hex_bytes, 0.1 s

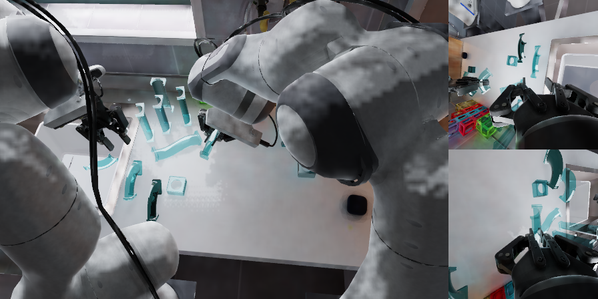R -89 835 562, -46 89 -5, -87 -43 26, 18. L -334 801 535, 41 85 -34, -90 42 -4, 55. Camera 1117, -5 84 53, 100 6 0

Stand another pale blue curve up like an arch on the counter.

7E97537CC8538067D7FF57CB8AA8327817EE8BE5D1
